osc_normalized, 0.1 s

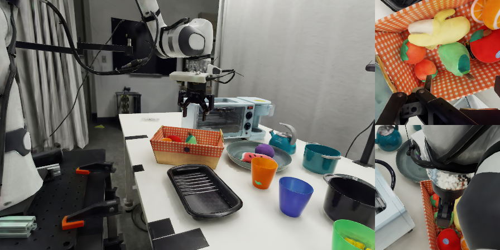R 525 204 162, -2 1 -100, -63 78 2, 82. Camera 212 -474 347, 37 89 -27, 93 -37 5

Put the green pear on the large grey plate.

[-0.013, -0.007, -0.057, 0.022, -0.022, -0.055, -0.75]
